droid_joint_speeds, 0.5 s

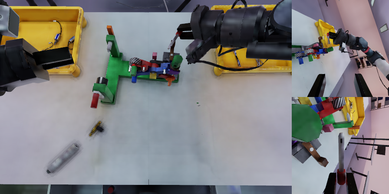R joints -66 -66 63 -88 49 -22 -61, 468 -101 203, 38 75 -54, 35 43 83, 13. L joints 3 71 3 -123 143 37 112, 309 158 323, 37 -90 -22, -31 -34 89, 45. Camera 143 3 602, 29 0 -96, 1 -100 0

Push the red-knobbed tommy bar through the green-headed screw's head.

[-0.16, -0.02, 0.12, 0.15, 0.18, -0.32, -0.09, 1.00, 0.00, 0.00, 0.00, 0.00, 0.00, 0.00, 0.00, 0.00]
